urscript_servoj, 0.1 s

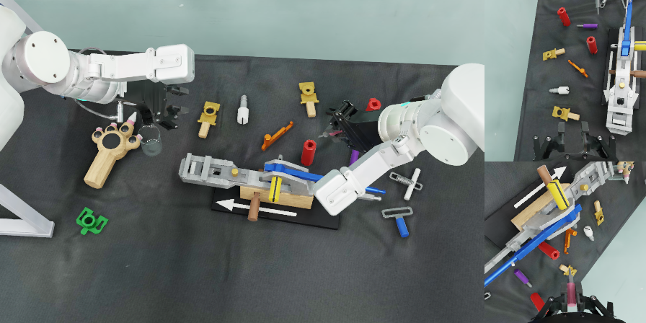R joints 94 28 -111 -70 5 -14 38, 593 -62 169, 37 44 -82, 47 67 58, 10. L joints -89 38 109 -51 -50 -5 -54, 621 180 183, 32 -59 -74, -94 -9 -33, 21. Camera 141 45 955, 45 4 -89, 8 -100 0
servoj([1.6490, 0.4944, -1.9383, -1.2170, 0.0815, -0.2497, 0.6677]) # right
rq_move(218) # right
servoj([-1.5620, 0.6610, 1.8999, -0.8881, -0.8667, -0.0831, -0.9383]) # left
rq_move(178) # left

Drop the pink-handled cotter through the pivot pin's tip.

servoj([1.6838, 0.4070, -1.9489, -1.1711, 0.0289, -0.3157, 0.7435]) # right
rq_move(255) # right
servoj([-1.5605, 0.6600, 1.8990, -0.8882, -0.8681, -0.0852, -0.9401]) # left
rq_move(179) # left
